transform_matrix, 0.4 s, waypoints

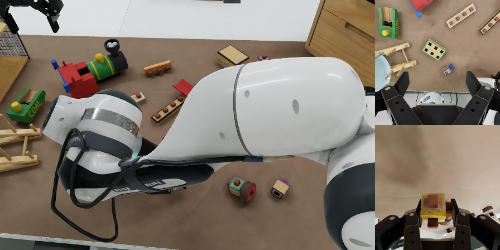R 328 63 55, 7 -64 -76, 93 -25 29, 43. L 500 383 344, -3 -2 -100, 5 -100 2, 88. Camera -7 -2 703, 61 9 -79, 9 -100 -4
right matrix: 0.373 0.925 0.066 0.328 0.725 -0.246 -0.643 0.063 -0.579 0.288 -0.763 0.055; gripper: 0.043
left matrix: 0.998 0.046 -0.034 0.500 0.046 -0.999 -0.021 0.383 -0.035 0.019 -0.999 0.344; gripper: 0.088

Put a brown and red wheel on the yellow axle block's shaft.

right matrix: 0.815 0.579 0.021 0.357 0.441 -0.596 -0.671 -0.023 -0.376 0.556 -0.741 0.072; gripper: 0.003
